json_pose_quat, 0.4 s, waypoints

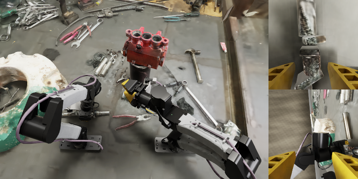R 190 14 231, 55 82 -15, -10 -11 -99, 57. L 157 238 22, -1 29 -96, 100 8 2, 52. Camera -183 -32 854, 51 1 -86, 3 -100 0
{"right": {"position": [0.190, 0.014, 0.231], "rotation": [0.628, -0.721, 0.230, -0.182], "gripper": 0.057}, "left": {"position": [0.157, 0.238, 0.022], "rotation": [0.101, -0.670, -0.728, -0.105], "gripper": 0.052}}

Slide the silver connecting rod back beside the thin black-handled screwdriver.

{"right": {"position": [0.190, 0.014, 0.230], "rotation": [0.628, -0.723, 0.226, -0.178], "gripper": 0.058}, "left": {"position": [0.153, 0.231, 0.030], "rotation": [0.097, -0.670, -0.731, -0.085]}}
